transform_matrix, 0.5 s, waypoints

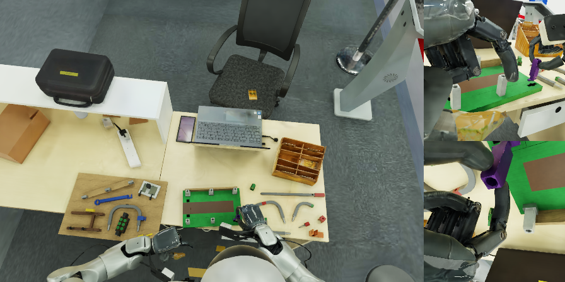R 349 -69 82, 20 32 -93, 92 26 29, 15, tips 29 114 122, 18 137 133, 2 107 74, -19 110 78, -39 109 74. L 194 133 133, -12 -64 -76, -66 62 -43, 35, tips 55 -109 117, 59 -151 129, 28 -105 68, 7 -114 72, -12 -119 68. Camera 74 43 1320, 46 1 -89, 5 -100 1
right matrix: -0.328 0.923 0.199 0.349 0.913 0.256 0.316 -0.069 0.241 0.286 -0.928 0.082; gripper: 0.015; thumb: 0.029 0.114 0.122; index: 0.018 0.137 0.133; middle: 0.002 0.107 0.074; ring: -0.019 0.110 0.078; little: -0.039 0.109 0.074
left matrix: -0.742 -0.660 -0.115 0.194 -0.451 0.619 -0.643 0.133 0.496 -0.425 -0.757 0.133; gripper: 0.035; thumb: 0.055 -0.109 0.117; index: 0.059 -0.151 0.129; middle: 0.028 -0.105 0.068; ring: 0.007 -0.114 0.072; little: -0.012 -0.119 0.068

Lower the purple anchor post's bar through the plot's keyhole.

right matrix: -0.321 0.923 0.213 0.348 0.923 0.254 0.290 -0.070 0.214 0.289 -0.933 0.073; gripper: 0.000; thumb: 0.029 0.114 0.123
left matrix: -0.739 -0.663 -0.119 0.194 -0.445 0.614 -0.652 0.133 0.505 -0.429 -0.749 0.133; gripper: 0.040; thumb: 0.055 -0.110 0.116
